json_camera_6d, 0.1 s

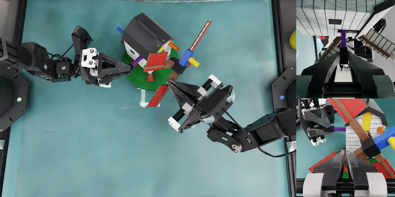R 58 -36 644, -71 -63 33, 69 -71 14, 0. L -55 -75 671, 99 -2 -13, -13 -29 -95, 12. Camera 786, -2 -22 -98
{"right": {"position": [0.058, -0.036, 0.644], "rotation": [-0.142, -0.327, -0.934, 0.695, -0.705, 0.141], "gripper": 0.000}, "left": {"position": [-0.055, -0.075, 0.671], "rotation": [0.022, -0.956, 0.293, -0.127, -0.293, -0.948], "gripper": 0.012}}

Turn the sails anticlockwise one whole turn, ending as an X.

{"right": {"position": [0.057, -0.037, 0.641], "rotation": [-0.141, -0.324, -0.935, 0.691, -0.709, 0.141], "gripper": 0.000}, "left": {"position": [-0.053, -0.072, 0.672], "rotation": [0.028, -0.957, 0.290, -0.127, -0.291, -0.948], "gripper": 0.000}}
